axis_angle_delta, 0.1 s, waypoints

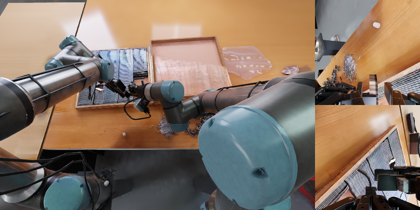R 428 155 98, 38 60 -71, 37 60 71, 4. L 414 185 108, -37 -60 -70, 37 60 -71, 42. Camera 48 24 787, 42 1 -91, -1 -100 -2

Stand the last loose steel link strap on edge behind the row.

right position: -0.1 0.0 0.0; rotation: 0.10 0.91 -0.39 0.4; gripper: 0.0
left position: 0.2 0.4 0.3; rotation: 0.18 -0.46 -0.87 0.3; gripper: 4.2
